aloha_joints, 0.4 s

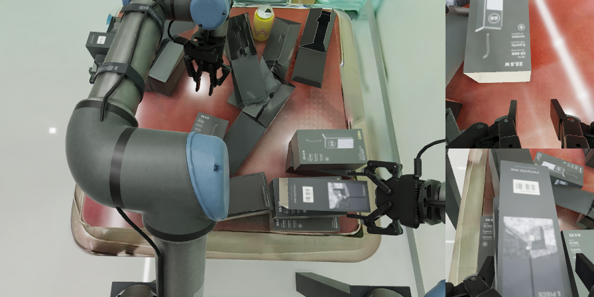R joints -60 -54 -146 -37 117 -55, 293 -175 228, 19 64 -75, 98 -4 22, 86. L joints -95 -134 -58 -108 96 -170, 623 166 112, -48 15 -86, 31 95 -1, 36. Camera 185 105 867, 32 1 -95, 1 -100 0
[-1.660, -2.331, -1.014, -1.885, 1.678, -2.959, 0.41, -1.050, -0.947, -2.551, -0.641, 2.048, -0.956, 0.99]

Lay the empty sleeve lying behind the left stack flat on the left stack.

[-1.659, -2.323, -1.046, -1.861, 1.678, -2.958, 0.42, -1.050, -0.947, -2.551, -0.641, 2.048, -0.956, 1.00]
